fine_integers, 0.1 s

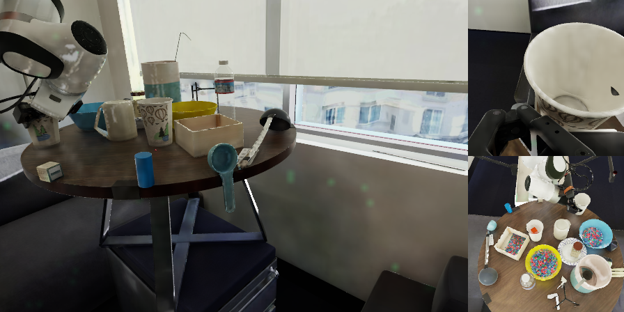R 353 225 67, -4 84 -55, 100 3 -3, 75. Camera 55 -603 234, 76 54 -36, 57 -82 -3
35345,22452,6716,-15990,-16254,-8369,7538

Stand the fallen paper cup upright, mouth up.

36101,21957,6296,-16247,-16219,-8809,3552
